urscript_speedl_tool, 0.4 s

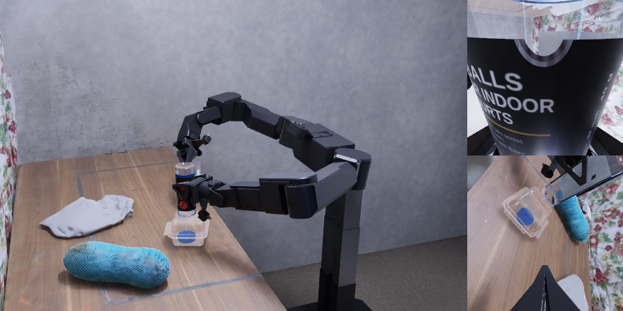R -180 694 1787, -6 50 -87, -58 -72 -37, 0. L -170 669 1560, -83 1 56, -56 -1 -83, 60. Base. Camera 888, 0 34 94, 100 0 0

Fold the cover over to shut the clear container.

speedl(in_tool([-0.013, 0.000, -0.001, -0.01, -0.02, 0.03]), a=5) # right
rq_move(254) # right
speedl(in_tool([0.008, -0.025, 0.023, 0.00, -0.01, 0.00]), a=5) # left
rq_move(207) # left
set_base([0.000, 0.000, 0.000])
